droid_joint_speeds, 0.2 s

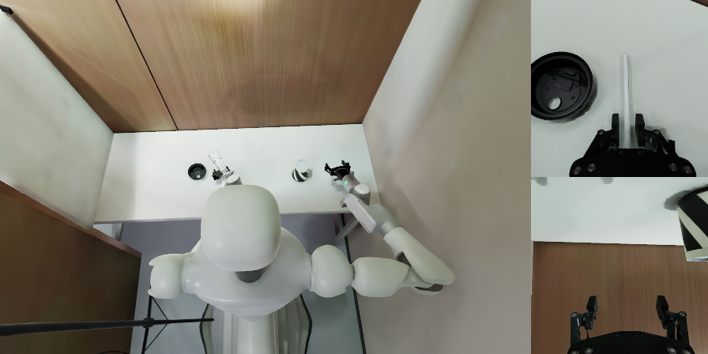R joints 89 95 -105 -116 -92 -18 13, 490 -364 158, 84 16 -53, -19 98 0, 69. L joints -17 -6 24 -87 -38 31 72, 546 188 22, 64 46 -62, 58 -82 0, 19. Camera -113 -45 1230, 45 0 -89, -1 -100 0

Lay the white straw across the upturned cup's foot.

[0.00, 0.00, 0.00, 0.00, 0.00, 0.00, 0.00, 0.00, -0.01, 0.02, 0.00, 0.09, 0.01, -0.07, -0.06, 0.74]
